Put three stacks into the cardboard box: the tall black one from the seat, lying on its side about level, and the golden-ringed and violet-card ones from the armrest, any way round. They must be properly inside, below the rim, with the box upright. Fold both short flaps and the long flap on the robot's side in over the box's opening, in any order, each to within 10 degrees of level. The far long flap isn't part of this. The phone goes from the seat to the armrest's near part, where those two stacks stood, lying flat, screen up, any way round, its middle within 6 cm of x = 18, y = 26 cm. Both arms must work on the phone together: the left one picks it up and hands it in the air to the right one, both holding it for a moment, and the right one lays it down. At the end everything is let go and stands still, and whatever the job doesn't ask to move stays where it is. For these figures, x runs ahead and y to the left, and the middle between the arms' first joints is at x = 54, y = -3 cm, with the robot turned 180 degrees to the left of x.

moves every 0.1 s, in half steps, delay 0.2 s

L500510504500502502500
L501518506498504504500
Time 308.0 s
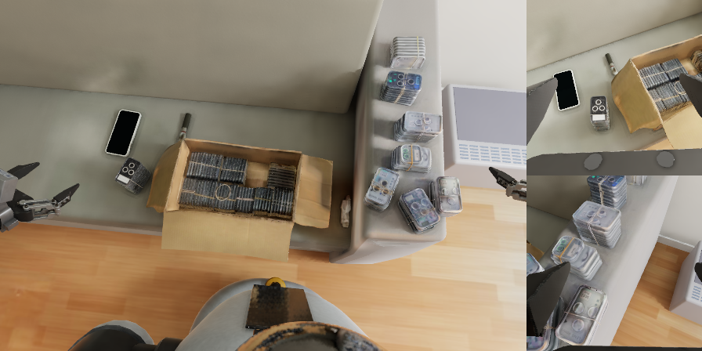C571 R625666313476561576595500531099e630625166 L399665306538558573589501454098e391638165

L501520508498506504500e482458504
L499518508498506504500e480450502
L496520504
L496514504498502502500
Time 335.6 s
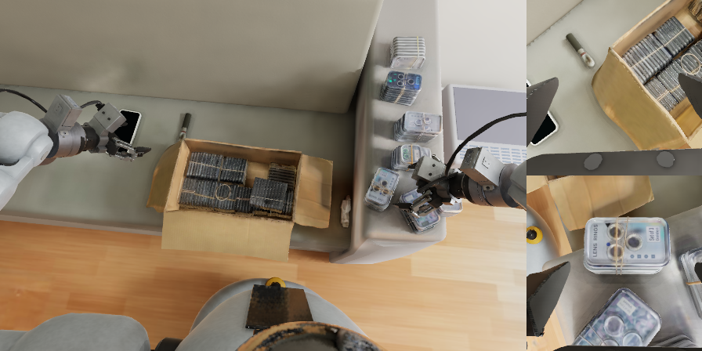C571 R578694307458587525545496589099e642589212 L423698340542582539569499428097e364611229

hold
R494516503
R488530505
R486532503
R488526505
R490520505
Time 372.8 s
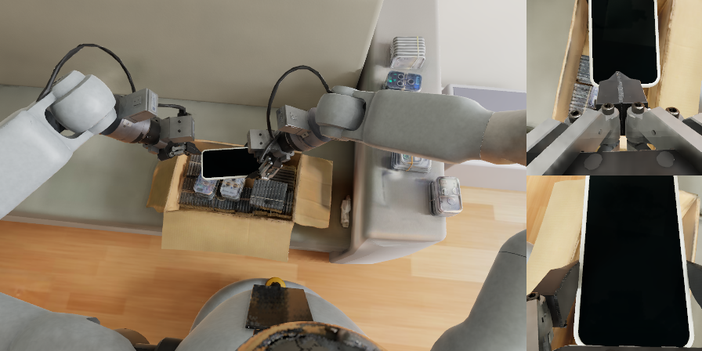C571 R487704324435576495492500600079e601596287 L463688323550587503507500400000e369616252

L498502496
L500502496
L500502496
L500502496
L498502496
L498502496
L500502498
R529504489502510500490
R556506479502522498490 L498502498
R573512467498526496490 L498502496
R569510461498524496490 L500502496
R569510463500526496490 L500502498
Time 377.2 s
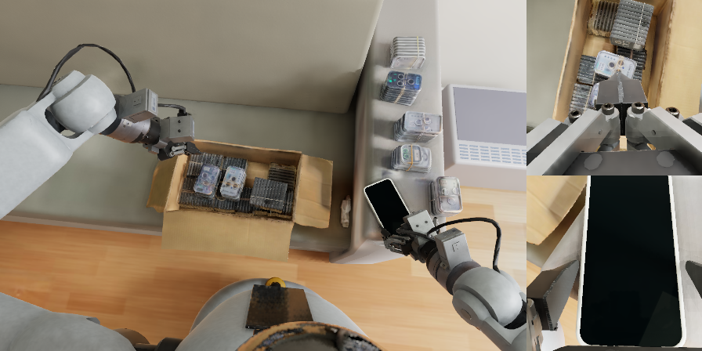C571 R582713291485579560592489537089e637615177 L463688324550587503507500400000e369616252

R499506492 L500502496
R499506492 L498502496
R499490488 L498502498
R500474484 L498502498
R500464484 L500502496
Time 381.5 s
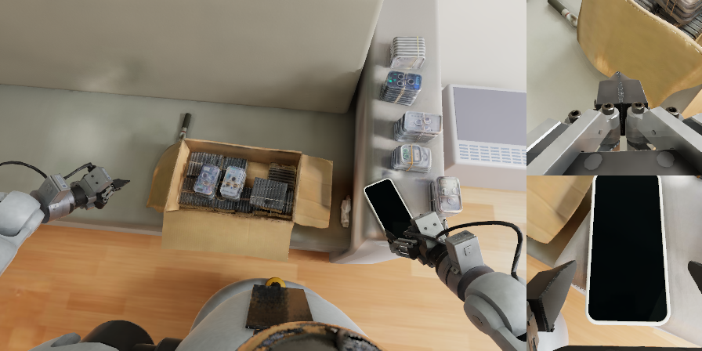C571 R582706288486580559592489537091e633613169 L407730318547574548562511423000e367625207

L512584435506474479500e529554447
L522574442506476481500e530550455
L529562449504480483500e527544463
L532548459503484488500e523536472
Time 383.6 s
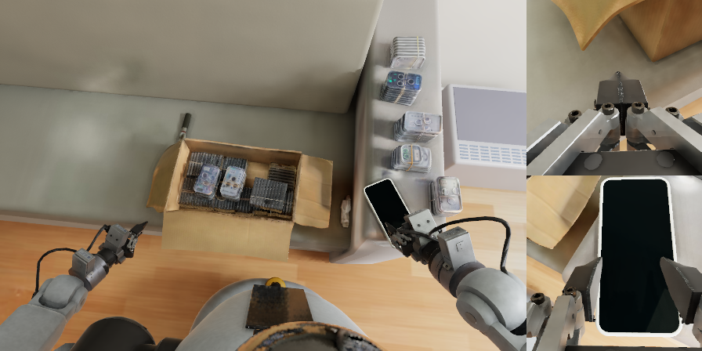C571 R579706289486580558593490536044e636613175 L413758298543558569585500447000e377645189

R473498517500500500478 L504514502e519528486
R481498510500500502493 L500510504
R479496510 L499508506
R477498512500500502500 L501512506
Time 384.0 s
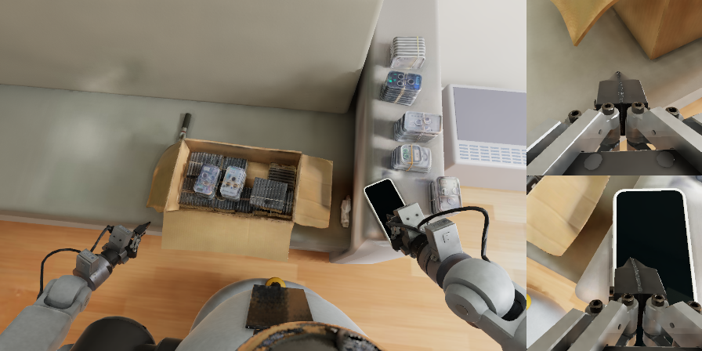C571 R574706292485581557593491536000e641612186 L414760298544557569585500447000e380649188

R469498515498500502500 L502516504
R471498515 L502516504e517526492
R469496515500500502500 L502516504e521528490
R471498513 L501514508
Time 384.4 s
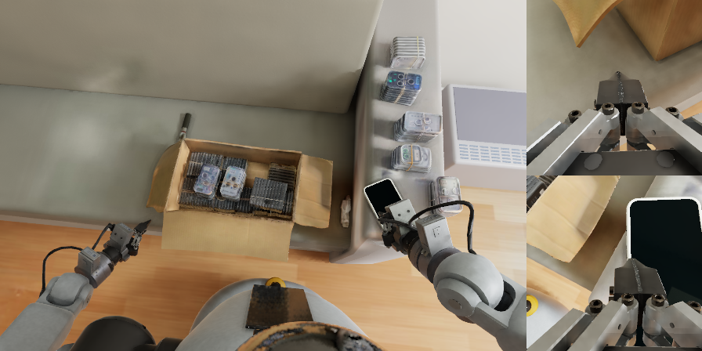C571 R569707294485582556593493536000e643612194 L415762300544557570585500447000e381652188

R471500513498500502500 L499512514
R469500511 L504514518
R471498513500502502500 L506514518e518530502
R471500511498502502500 L506514520e522532500
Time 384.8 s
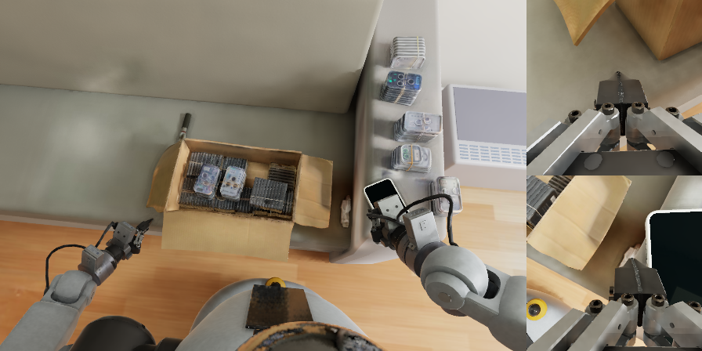C571 R563707295484582555593495536000e645612206 L415764302543557570585500447000e384656187

R475502506 L502512518
R476504504 L498506518
R476510500500500502500 L501506514
R473514495 L503504514e514520501
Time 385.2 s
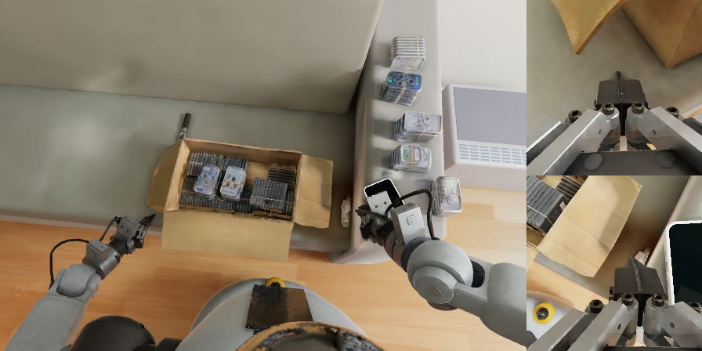C571 R558707297483583554594496535000e645612218 L416766306543557570585500447000e387661188

R475516492 L504502516e516522498
R475516492 L500500518
R483510496 L497500514
R487512493498502500500 L499502506
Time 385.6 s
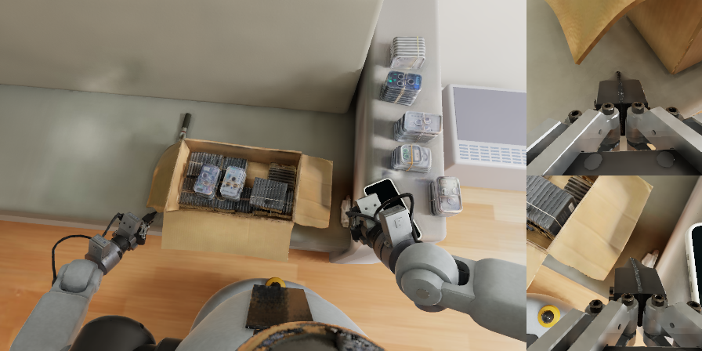C571 R552710296483582554594497535000e644612226 L417767309544557569585500447000e388664189

R487518491 L500504504
R481522490 L501504506e512514499
R483522488e487496548 L501504506e514516499
R483522488498500502500e485494550 L499500508
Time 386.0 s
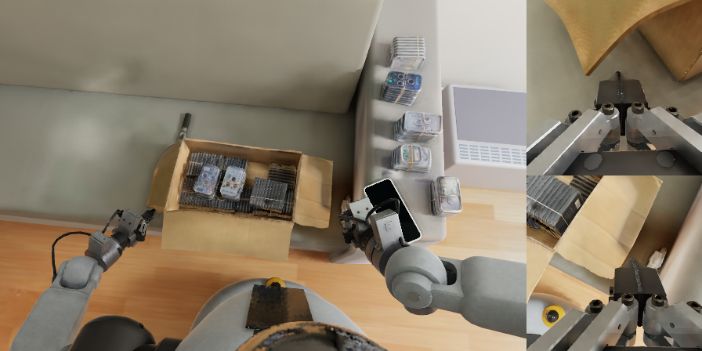C571 R549712294483583553594497534000e642614234 L417766310544557570585500447000e389665190

R485522489 L497500510
R487520493 L499500510
R489516493 L501502506
R491518493e482498542 L498498504
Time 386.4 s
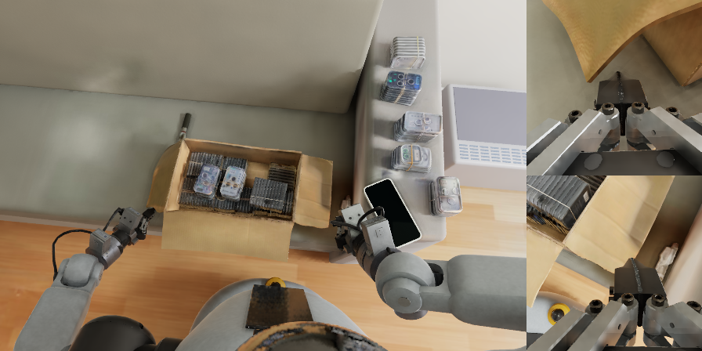C571 R546717292482583553594498534000e640614243 L417766312543557570585500447000e390667190

R489522491e479496550 L496494502
R491524491 L494492501e504502496
R491524491 L494490503e504502496
R489526489 L496490502
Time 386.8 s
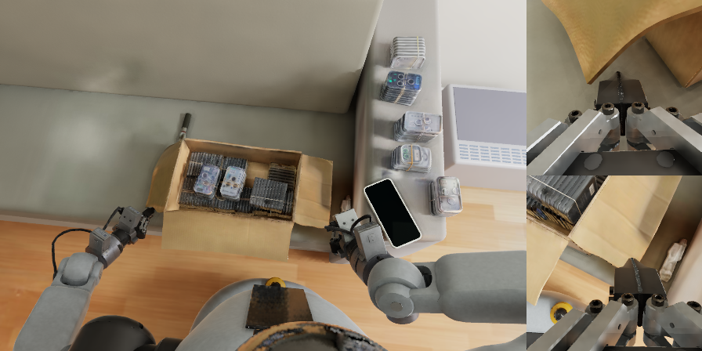C571 R543721290482583553594499534000e636615251 L417766312543557569585500447000e390667190

R489526489e471504553 L496490502
R489526491e465498558 L496490502
R493524493498500500500 L496490504
R495526494 L496486504
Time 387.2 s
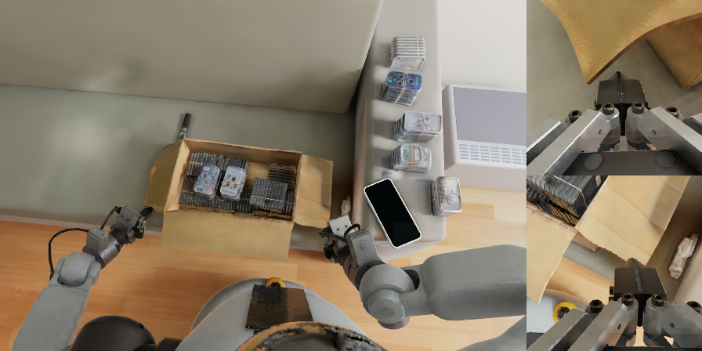C571 R540725287482583553594499534000e632618258 L416764312543558569585500447000e390666189

R495528494e470506541 L496482502
R496530496e462504548 L496480502
R498530496 L496480504
R498528498 L496480504
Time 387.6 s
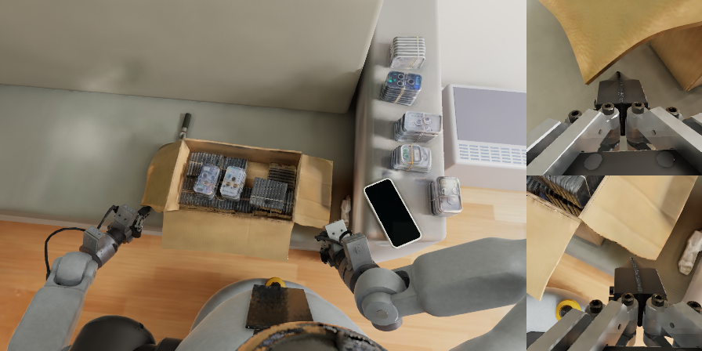C571 R539731285481583552594500534000e627620266 L415762312543558569585500447000e389665188

R495530494e467510535 L496480504
R498524498e464500540 L496484504
R502524500 L498484502
R505526506 L500482502
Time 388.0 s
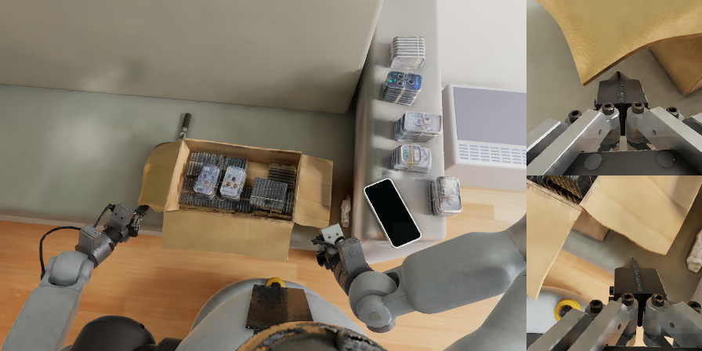C571 R537736284481583552594500534000e621622272 L414759313543558569585500447000e388663188

R502530504e470506527 L500480504498502500500
R500532504e463504534 L500480504
R502532504 L500480504
R505530506 L502480504498500500500
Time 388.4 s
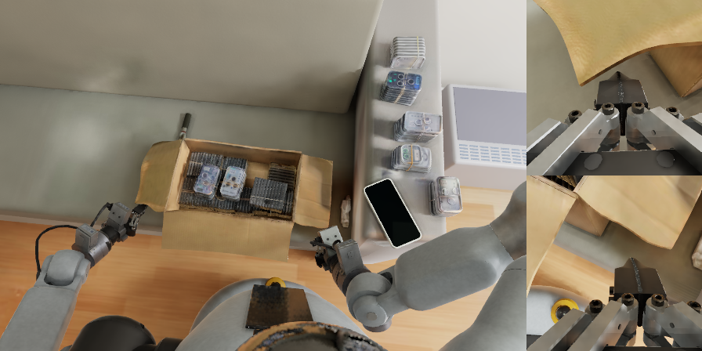C571 R537742284481583552594500534000e616624276 L413756313544558569585500447000e387661187

R502528502 L502482502
R500528504e474510519 L502480504
R499528506e472508521 L500480504498502502500
R501530506 L500480504
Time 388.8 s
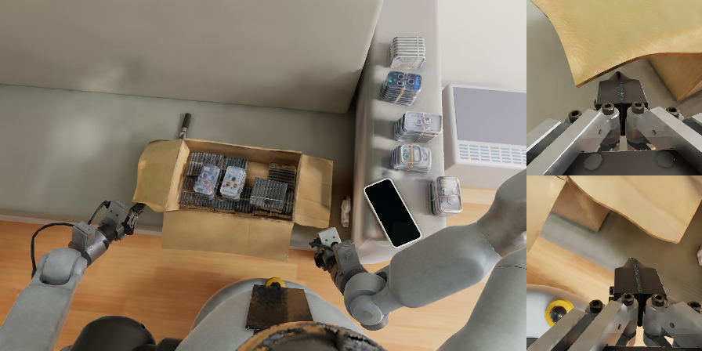C571 R538747284482584552594500534000e613627279 L413753313544559568584499446000e386659186

R504532504 L500478504
R502532504 L502480502
R501530506 L502482502498500500500
R501524506e483510510 L502484504
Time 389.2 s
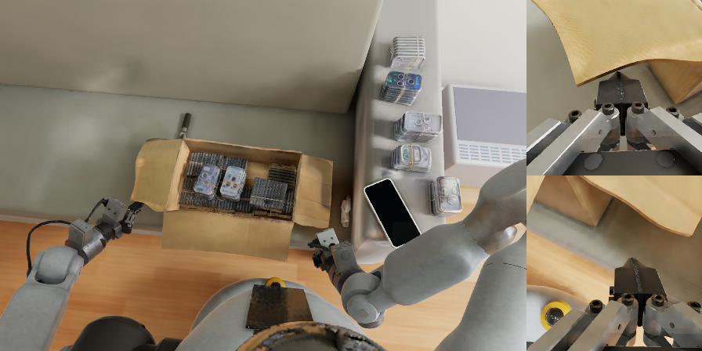C571 R538753284482584552594500534000e609630281 L413749313544560567584500446000e385657186

R499520514e483504512 L504478504496502502500
R502520520 L506474503
R506522524 L509470505496504502500
R504522524 L510470501496504502500
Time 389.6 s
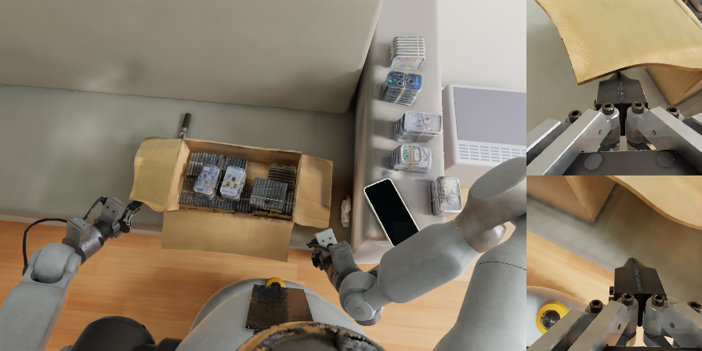C571 R538758285481584552594500534000e606633282 L414746313544561566584500445000e384654186

R502516520 L508474503
R502506526 L512476503498504500500
R503500530e493482511 L514474503494504503500
R506494538e493476513 L518470504496504502500
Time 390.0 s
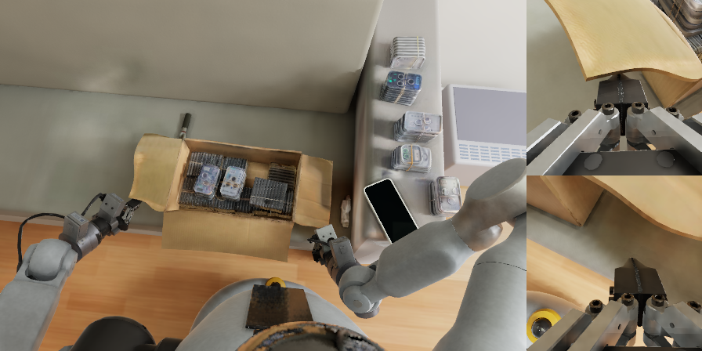C571 R539762289482584551594500534000e606633282 L415742313544563564582500443000e382651185

R506494538 L520468504498504502500
R506486524 L516474502496504502500
R505474514 L516478502
R505468506 L516482502498504502500
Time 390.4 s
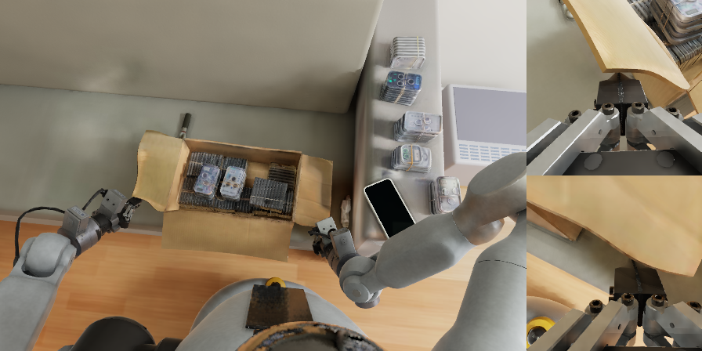C571 R540762294481584552594500534000e606630284 L417737313544566561581499441000e380649186

R506468501 L516484500496504502500
R506468503 L514482501496504502500
R507468505 L516482500498504502500
R507468505 L516484498496504502500
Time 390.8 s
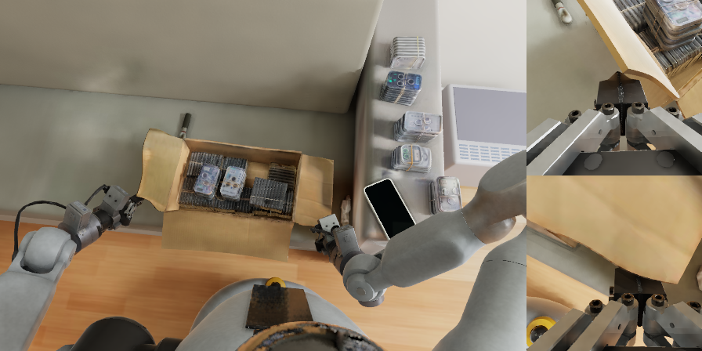C571 R540756294481584552594500534000e608625283 L420734313545568558580500439000e379647187

R503468506 L516486498
R499468508 L518488500496504502500
R495468509 L520492500496504502500
R493468511 L518490500498504502500
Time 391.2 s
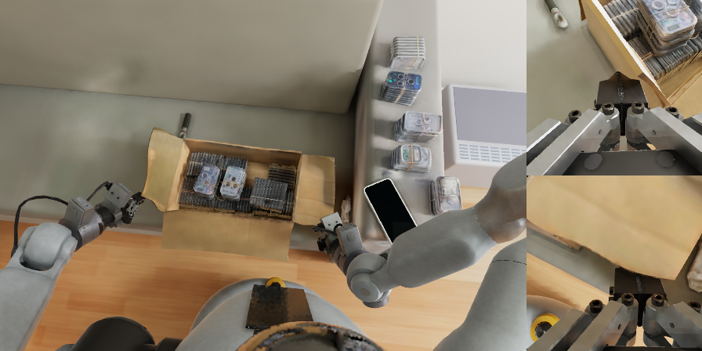C571 R541750294481584551594500534000e609620283 L422731313545570556578500438000e378645188

R493466511 L518490500496504500500
R491466511 L518490500
R491466511 L518490500498504502500
R493474511 L516492500
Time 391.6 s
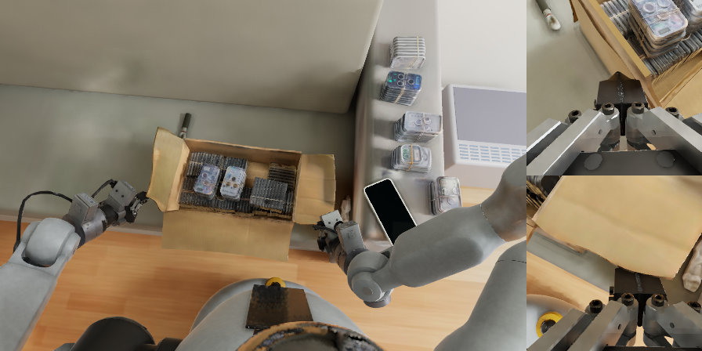C571 R540745294482584551594500534000e610616283 L425730313545571553577499436000e377644190

R489474513 L516494500496504502500
R485474513 L518496500496504502500
R479470514 L522496500496504502500
R477470514502498502500 L524500498496504502500
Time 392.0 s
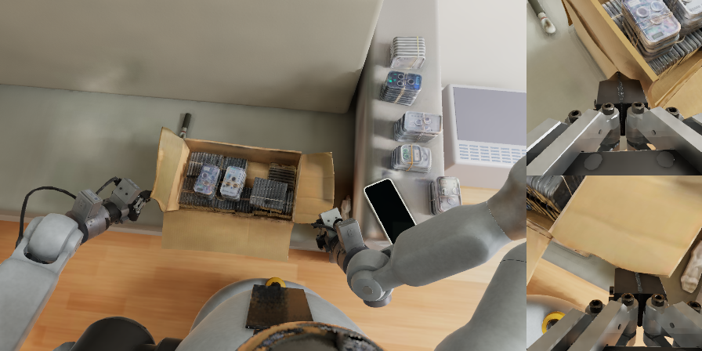C571 R539740294482584551594500534000e610613283 L428728313546573551575500434000e376644191

R475470514 L524498500496506502500e486486523
R477470514 L522498500496506502500e484482526
R479474514 L516498498496504502500
R477478516502498500500 L520500498496504502500
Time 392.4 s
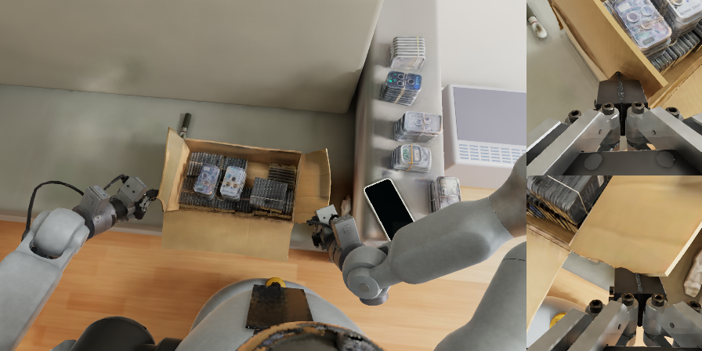C571 R535736295481584551594500535000e610610283 L432728314546574549573500432000e374642195

R475480516 L520500500496504502500
R472478519502496502500 L522498500496504502500
R472478519 L522498500496504502500e485480530
R472478521500498500500 L522498500496506502500e483476534
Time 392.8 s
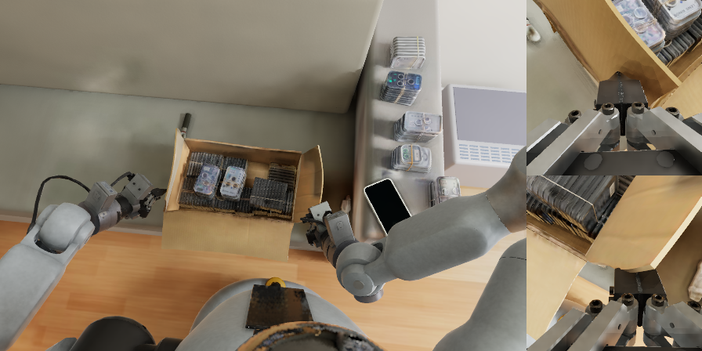C571 R531733296481585550593500536000e608608285 L435728314546576546571500430000e372641199

R470478519 L520500498496506502500
R472478521502496500500 L520500498498504502500
R472486521 L518502498498504502500
R472492521502496502500 L516504498498504502500e487476533
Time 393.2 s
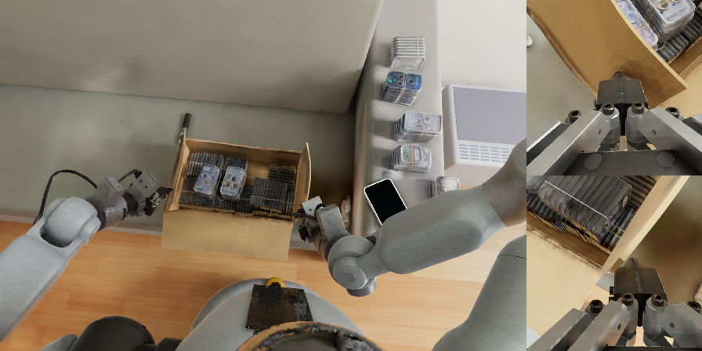C571 R526729298480585548592500538000e605607286 L438728314546578543569499428000e369638205

R470496519502494500500 L514506501496504502500e486472540
R471498517500494500500 L516506500498506502500
R468498517 L516506500
R470498519500496500500 L512506503498504500500
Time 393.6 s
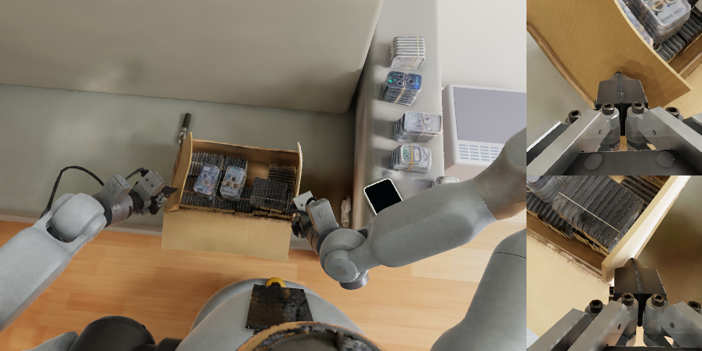C571 R521728300479585548591500541000e602606288 L441729314546579541567500426000e367634211

R468498517500494500500 L514506503e492478537
R473496517 L510504503500504502500e491476533
R477504514500496500500 L510508501498506502500
R477514512500494500500 L512510503
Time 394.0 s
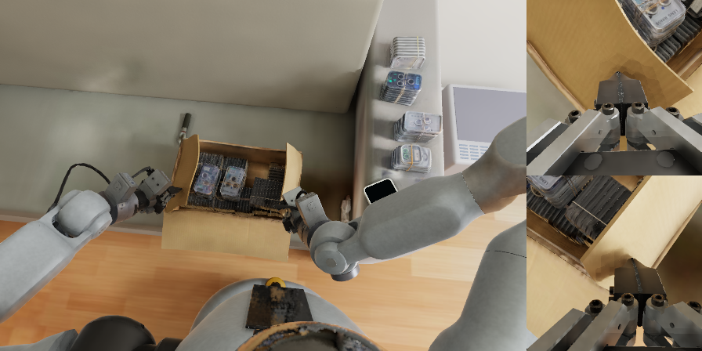C571 R516729303477586546590500544000e598606290 L444730315547579539565499424000e366632216

R477518514500494500500 L513512505498504502500
R479518514500494500500 L513512505
R481516514500496500500 L508512503498504502500
R483514512500496500500 L506512501e513548489
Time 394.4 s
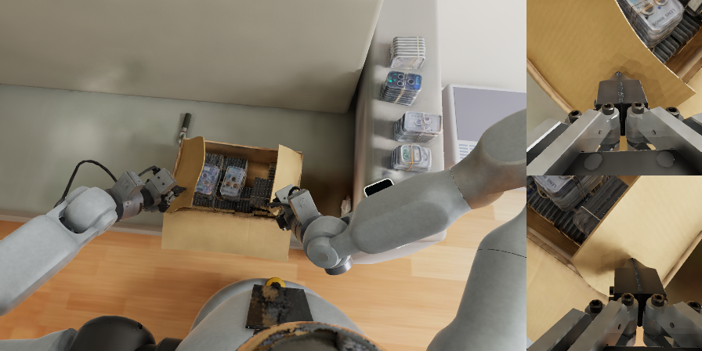C571 R511732305476586545588500548000e595607292 L447732316547580537562500422000e366633220

R483512512500496500500 L506512501496504502500e515552485
R487506509e502516500 L504506502
R491506507500496500500e506516497 L503508506
R492510505 L504514502498502502500e513536493
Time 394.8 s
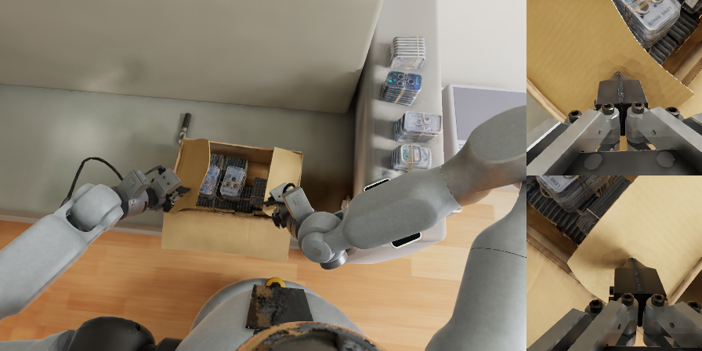C571 R509734306475586543586500551000e593609293 L449734316548581535560499420000e368641218

R495510507500498500500 L506516501e517544490
R494508505500496500500 L504512504
R494508505 L502510504498502502500
R496508504500496500500 L502510500
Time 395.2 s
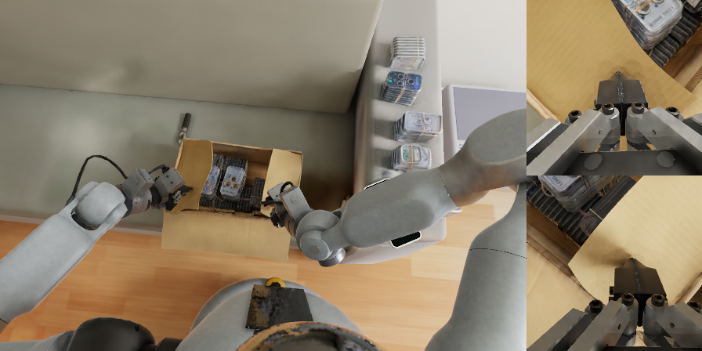C571 R507736307473587542585500553000e593612293 L450736317548581534559500419000e371647217

R496508502 L502510502e517536488
R496508504 L502512500498502500500e521544484
R496508502502498500500 L502508502
R496508502 L498508504498500502500
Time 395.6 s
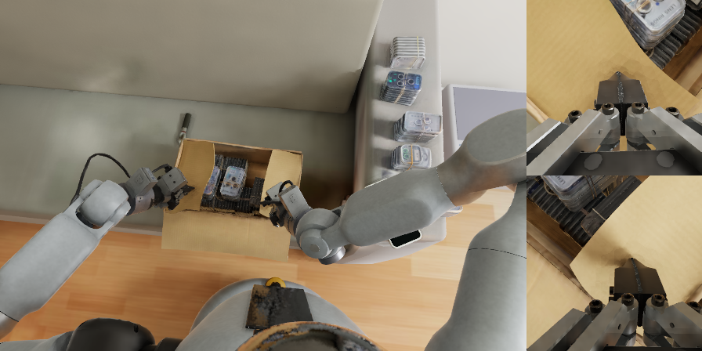C571 R507738307472587542584500555000e593612293 L451738317548581533557500418000e373652217

R496508502500498500500 L502508504
R496508504500496500500 L504510502498502502500e520532494
R498504504 L500508500e521534488
R498506502 L500506500
